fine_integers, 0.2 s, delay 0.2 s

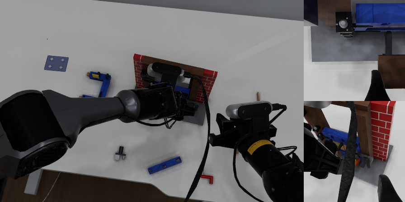R 282 -151 190, 70 36 -62, 33 -93 -17, 27. L 329 -11 98, 33 -4 -94, -11 -99 1, 45. Camera 5 -17 886, 39 5 -92, 13 -99 0
28190,-15105,18960,-25603,-3263,-11832,2674,32896,-1084,9797,30661,-1603,5277,4481

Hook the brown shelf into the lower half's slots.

28170,-15117,18956,-25599,-3260,-11831,2684,32911,-829,9862,30853,-1753,5310,3394
